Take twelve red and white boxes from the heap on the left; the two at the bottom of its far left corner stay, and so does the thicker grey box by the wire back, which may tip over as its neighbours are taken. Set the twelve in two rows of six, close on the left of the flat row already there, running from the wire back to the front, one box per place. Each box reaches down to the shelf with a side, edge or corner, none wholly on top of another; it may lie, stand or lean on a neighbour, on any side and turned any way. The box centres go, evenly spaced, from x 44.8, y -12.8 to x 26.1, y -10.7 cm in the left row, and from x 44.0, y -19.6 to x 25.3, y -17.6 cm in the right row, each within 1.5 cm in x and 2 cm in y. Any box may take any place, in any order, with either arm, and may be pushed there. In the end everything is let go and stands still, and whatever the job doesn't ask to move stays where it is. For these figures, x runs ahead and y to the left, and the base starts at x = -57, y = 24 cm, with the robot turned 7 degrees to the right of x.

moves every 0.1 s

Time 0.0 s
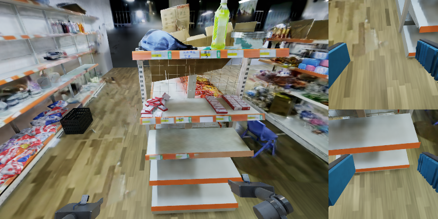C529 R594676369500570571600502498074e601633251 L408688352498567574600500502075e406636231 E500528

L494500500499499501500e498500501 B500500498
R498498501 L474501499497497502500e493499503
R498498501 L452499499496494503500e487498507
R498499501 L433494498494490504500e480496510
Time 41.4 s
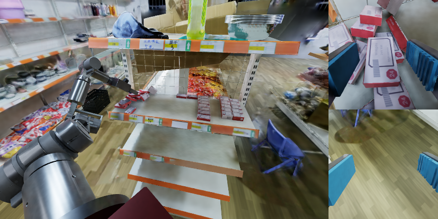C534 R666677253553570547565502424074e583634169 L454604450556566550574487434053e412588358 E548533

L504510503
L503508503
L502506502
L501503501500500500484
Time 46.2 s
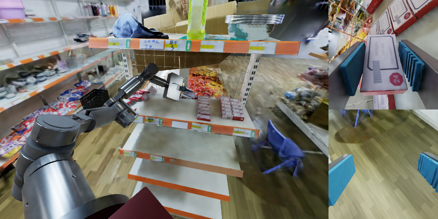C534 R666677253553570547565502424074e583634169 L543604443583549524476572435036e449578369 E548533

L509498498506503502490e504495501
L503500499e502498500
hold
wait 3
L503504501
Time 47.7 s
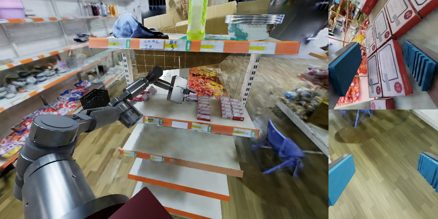C534 R666677253553570547565502424074e583634169 L548609443584549524475574438047e454578368 E548533

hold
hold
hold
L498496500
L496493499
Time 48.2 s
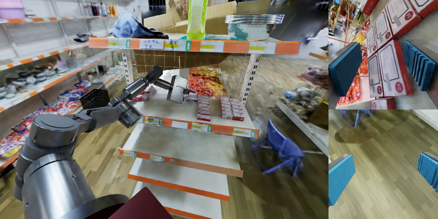C534 R666677253553570547565502424074e583634169 L547608443584549525475575439047e453578369 E548533

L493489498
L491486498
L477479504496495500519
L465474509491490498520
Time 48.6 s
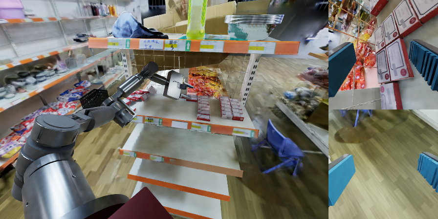C534 R666677253553570547565502424074e583634169 L540600444583549527479572433063e446577369 E548533

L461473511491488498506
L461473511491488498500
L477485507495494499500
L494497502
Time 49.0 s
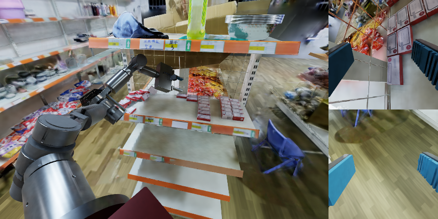C534 R666677253553570547565502424074e583634169 L528591447581549532491565425066e437575370 E548533

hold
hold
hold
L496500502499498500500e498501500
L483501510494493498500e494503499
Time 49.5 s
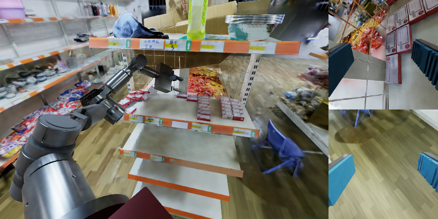C534 R666677253553570547565502424074e583634169 L527591447580550532491564424066e437575370 E548533

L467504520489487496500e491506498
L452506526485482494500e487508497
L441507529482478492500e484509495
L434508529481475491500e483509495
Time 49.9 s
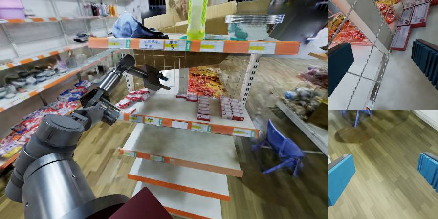C534 R666677253553570547565502424074e583634169 L504594459575550544524541412066e431578368 E548533

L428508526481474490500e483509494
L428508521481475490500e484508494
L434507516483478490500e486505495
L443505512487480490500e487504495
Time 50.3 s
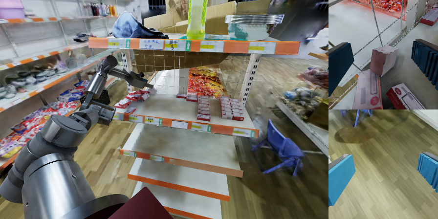C534 R666677253553570547565502424074e583634169 L474597467565552556559511420066e424581365 E548533

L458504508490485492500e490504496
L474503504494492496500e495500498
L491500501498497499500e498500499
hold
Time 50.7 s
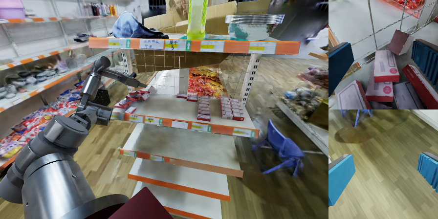C534 R666677253553570547565502424074e583634169 L465598468562553558568502427066e422582364 E548533

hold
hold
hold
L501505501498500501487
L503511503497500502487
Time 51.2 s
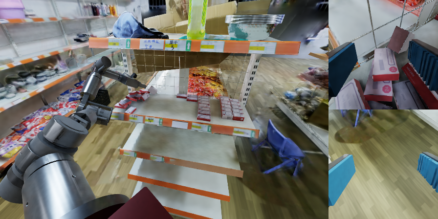C534 R666677253553570547565502424074e583634169 L465600468561555557568501427056e422581365 E548533

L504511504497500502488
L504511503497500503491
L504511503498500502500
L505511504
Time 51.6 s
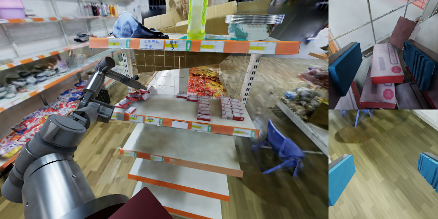C534 R666677253553570547565502424074e583634169 L467605470559559555568500427047e424579366 E548533

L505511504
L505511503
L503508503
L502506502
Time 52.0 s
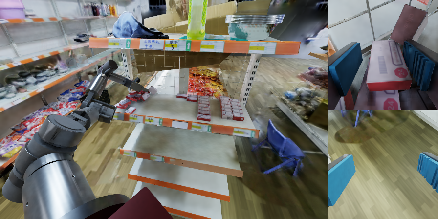C534 R666677253553570547565502424074e583634169 L468609471559559555568500427046e426579367 E548533

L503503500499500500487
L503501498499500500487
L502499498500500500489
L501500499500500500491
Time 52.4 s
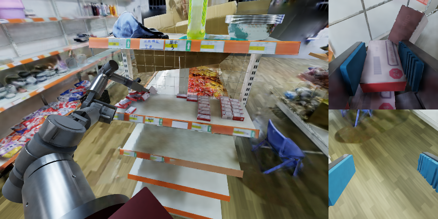C534 R666677253553570547565502424074e583634169 L469609471559559555568500427036e426579367 E548533

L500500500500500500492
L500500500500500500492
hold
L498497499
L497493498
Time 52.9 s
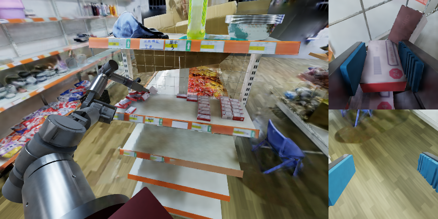C534 R666677253553570547565502424074e583634169 L469608470559559555568500427035e426580366 E548533

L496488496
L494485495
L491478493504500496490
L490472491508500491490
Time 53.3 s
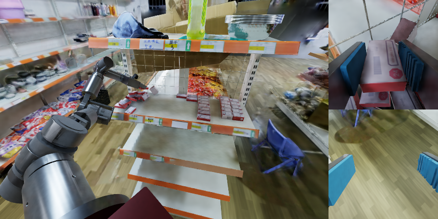C534 R666677253553570547565502424074e583634169 L466600468562554557568500427035e423582365 E548533

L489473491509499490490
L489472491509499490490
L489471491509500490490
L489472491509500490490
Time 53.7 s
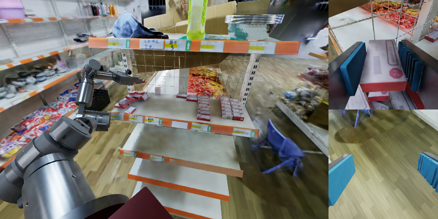C534 R666677253553570547565502424074e583634169 L461587464568535564569500427035e420591360 E548533

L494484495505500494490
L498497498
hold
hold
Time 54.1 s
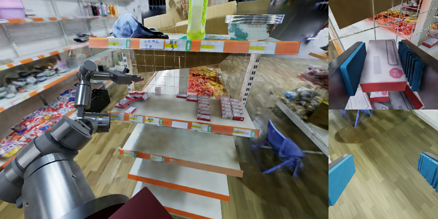C534 R666677253553570547565502424074e583634169 L460584463569531565569500427035e420593359 E548533

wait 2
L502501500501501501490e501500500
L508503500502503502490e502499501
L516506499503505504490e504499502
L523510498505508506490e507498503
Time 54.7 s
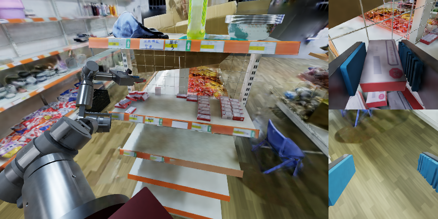C534 R666677253553570547565502424074e583634169 L465587462571532562564506423035e422592360 E548533

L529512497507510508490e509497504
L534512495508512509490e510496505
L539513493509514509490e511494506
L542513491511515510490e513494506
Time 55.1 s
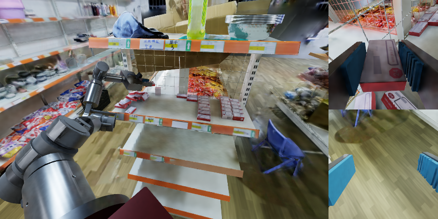C534 R666677253553570547565502424074e583634169 L481593460578536552545526415035e426590362 E548533

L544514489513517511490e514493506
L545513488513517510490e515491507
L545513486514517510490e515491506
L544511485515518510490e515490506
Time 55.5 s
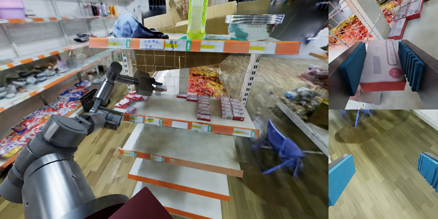C534 R666677253553570547565502424074e583634169 L500599455583540538515550415035e432587365 E548533

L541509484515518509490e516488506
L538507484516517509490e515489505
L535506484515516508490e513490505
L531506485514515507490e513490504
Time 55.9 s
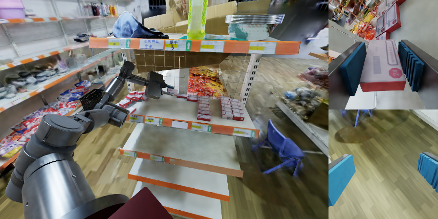C534 R666677253553570547565502424074e583634169 L517602448586545526486569429035e439582368 E548533

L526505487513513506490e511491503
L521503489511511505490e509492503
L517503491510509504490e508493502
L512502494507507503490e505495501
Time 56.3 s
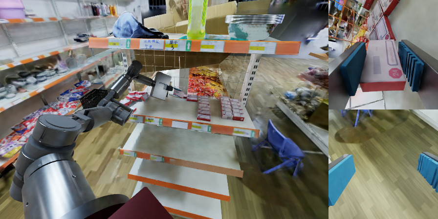C534 R666677253553570547565502424074e583634169 L525604444586547520470577444035e442579369 E548533

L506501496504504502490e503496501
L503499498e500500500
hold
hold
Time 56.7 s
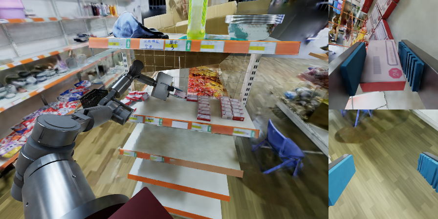C534 R666677253553570547565502424074e583634169 L527604444586548519468578447035e443578369 E548533

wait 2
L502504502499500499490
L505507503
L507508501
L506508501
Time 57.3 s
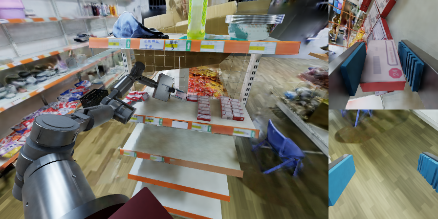C534 R666677253553570547565502424074e583634169 L528607444586547518469578446035e446577369 E548533

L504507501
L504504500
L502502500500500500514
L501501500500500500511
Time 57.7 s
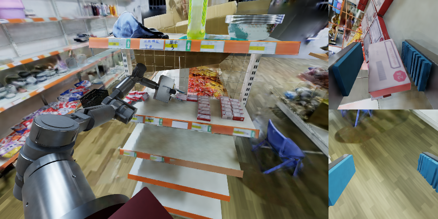C534 R666677253553570547565502424074e583634169 L530609445586547518469578446045e447577369 E548533

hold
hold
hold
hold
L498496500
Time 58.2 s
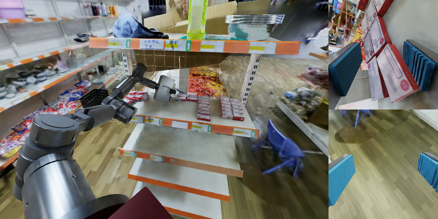C534 R666677253553570547565502424074e583634169 L530608445586547518469578446046e447577369 E548533

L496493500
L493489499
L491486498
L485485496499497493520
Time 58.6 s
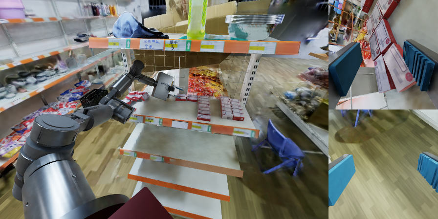C534 R666677253553570547565502424074e583634169 L527602444587545519471579446054e443579368 E548533

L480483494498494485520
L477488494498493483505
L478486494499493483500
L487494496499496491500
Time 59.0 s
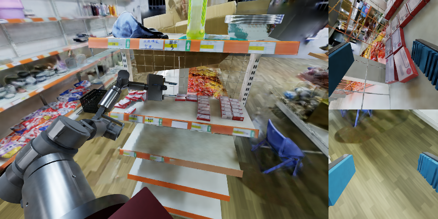C534 R666677253553570547565502424074e583634169 L519596441593525527494582444066e432595362 E548533

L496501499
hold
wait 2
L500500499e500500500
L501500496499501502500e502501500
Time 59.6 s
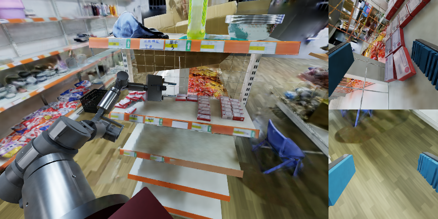C534 R666677253553570547565502424074e583634169 L518596441593524527495582443066e432597361 E548533

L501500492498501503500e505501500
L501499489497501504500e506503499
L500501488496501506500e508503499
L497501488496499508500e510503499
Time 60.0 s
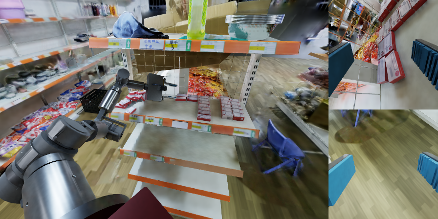C534 R666677253553570547565502424074e583634169 L518596436591533525489578438066e435597361 E548533

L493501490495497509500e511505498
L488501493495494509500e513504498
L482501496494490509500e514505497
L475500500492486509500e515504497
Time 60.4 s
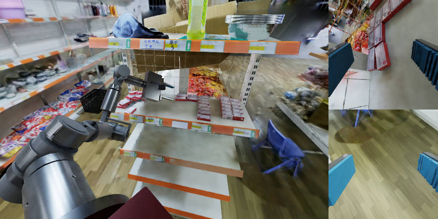C534 R666677253553570547565502424074e583634169 L511597433582547531487569429066e441599360 E548533

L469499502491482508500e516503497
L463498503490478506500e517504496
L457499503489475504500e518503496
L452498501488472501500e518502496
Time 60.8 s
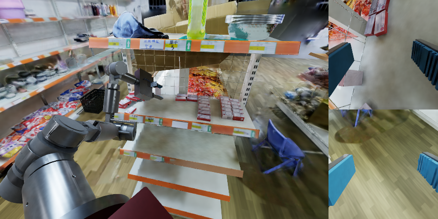C534 R666677253553570547565502424074e583634169 L494596434564560548510555417066e448601358 E548533

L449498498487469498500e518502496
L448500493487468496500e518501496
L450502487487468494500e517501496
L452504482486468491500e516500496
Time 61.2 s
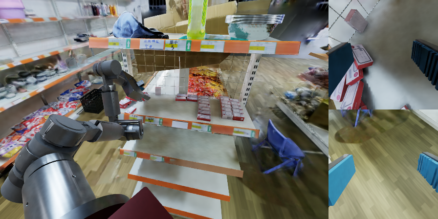C534 R666677253553570547565502424074e583634169 L472596429543567561554535424066e455601357 E548533

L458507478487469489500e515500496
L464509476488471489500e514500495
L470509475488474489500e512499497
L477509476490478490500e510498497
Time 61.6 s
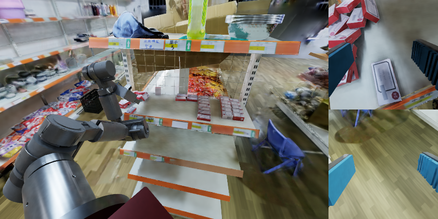C534 R666677253553570547565502424074e583634169 L457600418528572563586511450066e461601355 E548533

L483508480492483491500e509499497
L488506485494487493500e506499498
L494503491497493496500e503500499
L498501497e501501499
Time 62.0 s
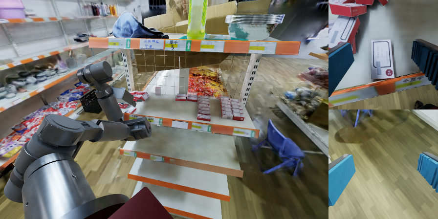C534 R666677253553570547565502424074e583634169 L453602413524574562593500463066e463600355 E548533

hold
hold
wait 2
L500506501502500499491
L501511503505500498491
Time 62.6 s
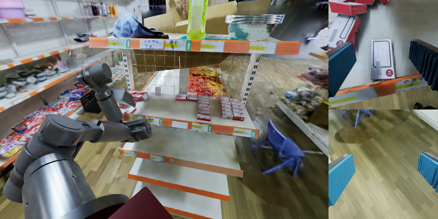C534 R666677253553570547565502424074e583634169 L453603413525572564593500464059e464602353 E548533

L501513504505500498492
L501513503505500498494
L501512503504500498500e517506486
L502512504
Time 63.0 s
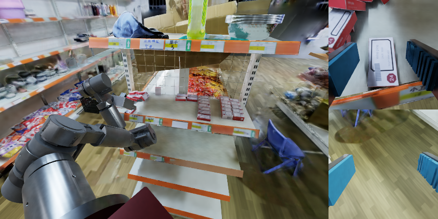C534 R666677253553570547565502424074e583634169 L454608415527567569593499464053e469607347 E548533

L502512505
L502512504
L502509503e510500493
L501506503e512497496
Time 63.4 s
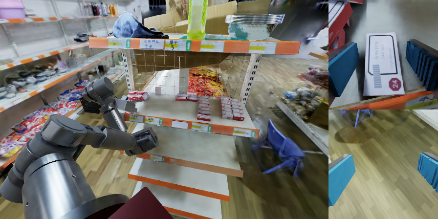C534 R666677253553570547565502424074e583634169 L454613417527567569593500464053e471609344 E548533

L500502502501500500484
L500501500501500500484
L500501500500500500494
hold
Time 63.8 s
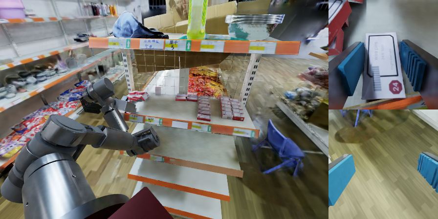C534 R666677253553570547565502424074e583634169 L455613417527567569593499464038e472608344 E548533

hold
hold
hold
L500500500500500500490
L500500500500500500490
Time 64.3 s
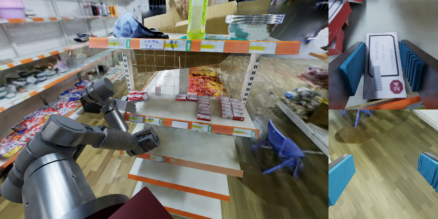C534 R666677253553570547565502424074e583634169 L455613417527567569593499464036e472608344 E548533

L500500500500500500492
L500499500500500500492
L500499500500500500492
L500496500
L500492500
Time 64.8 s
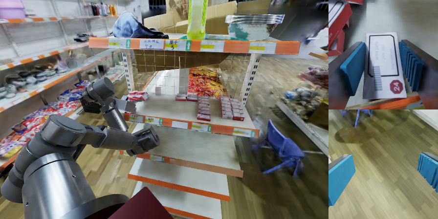C534 R666677253553570547565502424074e583634169 L455612417527567569593500464035e473607345 E548533

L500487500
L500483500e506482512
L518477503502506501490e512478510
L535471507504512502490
